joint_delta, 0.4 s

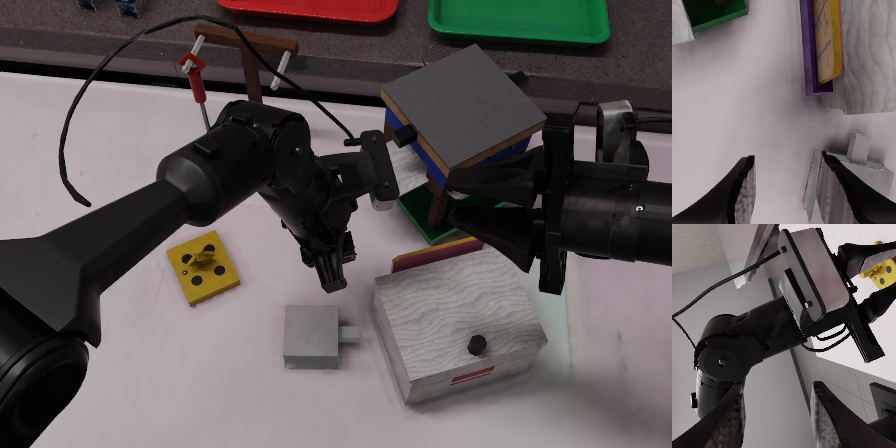R joints 7 83 -60 79 63 2, 302 -54 308, 25 92 -29, -30 -21 -93, 35. L joints -29 108 -83 -16 54 50, 353 50 122, 13 -28 -95, -95 -32 -4, 33. Camera 2 15 752, 51 6 -86, 11 -99 0

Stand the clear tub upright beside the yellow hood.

R500500500500500500501 L457495565577528506501
